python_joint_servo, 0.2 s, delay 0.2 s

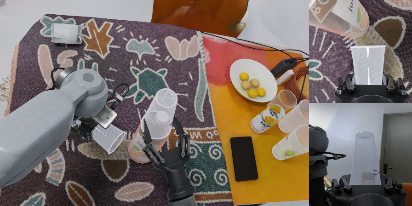R joints -50 56 -52 90 2 30 70, 434 -36 217, 95 23 22, 21 -97 11, 72. L joints 18 -59 38 -75 36 -4 61, 486 86 25, 9 -25 -96, -71 66 -24, 64. Camera 146 192 865, 43 -29 -85, -13 -96 26
right.servo_j([-0.872, 0.976, -0.901, 1.565, 0.034, 0.523, 1.219])
right.gripper.move(0.072)
left.servo_j([0.318, -1.037, 0.671, -1.314, 0.620, -0.074, 1.063])
left.gripper.move(0.064)

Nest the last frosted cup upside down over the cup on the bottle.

right.servo_j([-0.890, 0.974, -0.904, 1.566, 0.013, 0.528, 1.235])
right.gripper.move(0.089)
left.servo_j([0.292, -1.004, 0.655, -1.400, 0.599, -0.047, 1.130])
left.gripper.move(0.060)
